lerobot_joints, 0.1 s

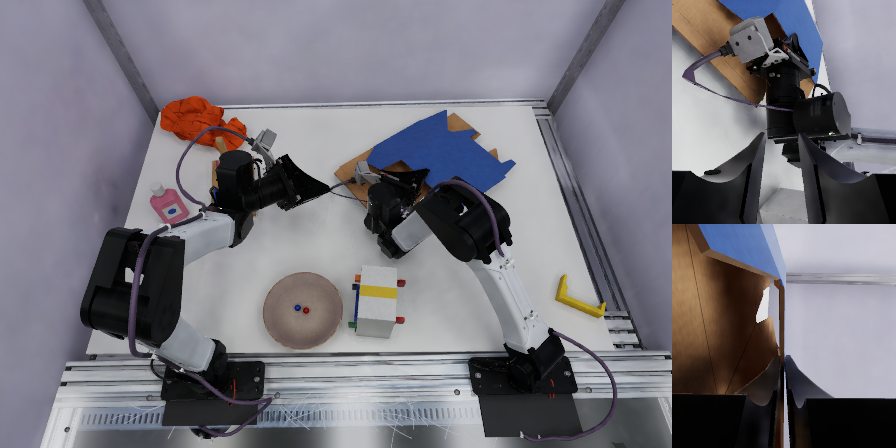R joints 38 140 67 69 68 -86, 462 -156 65, 87 -49 -4, 3 -3 100, 2. L joints -13 91 42 27 38 -46, 358 88 156, 57 -78 -27, -26 -48 84, 27. Camera -137 47 855, 50 1 -86, -1 -100 -2
{"right_j1.pos": 37.9, "right_j2.pos": 140.1, "right_j3.pos": 67.0, "right_j4.pos": 68.7, "right_j5.pos": 67.5, "right_j6.pos": -86.1, "right_grip.pos": 3, "left_j1.pos": -13.5, "left_j2.pos": 90.5, "left_j3.pos": 42.3, "left_j4.pos": 26.9, "left_j5.pos": 38.3, "left_j6.pos": -46.3, "left_grip.pos": 32}

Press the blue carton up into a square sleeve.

{"right_j1.pos": 38.1, "right_j2.pos": 142.1, "right_j3.pos": 68.7, "right_j4.pos": 67.6, "right_j5.pos": 67.7, "right_j6.pos": -85.3, "right_grip.pos": 0, "left_j1.pos": -13.5, "left_j2.pos": 90.5, "left_j3.pos": 42.3, "left_j4.pos": 26.9, "left_j5.pos": 38.3, "left_j6.pos": -46.3, "left_grip.pos": 33}
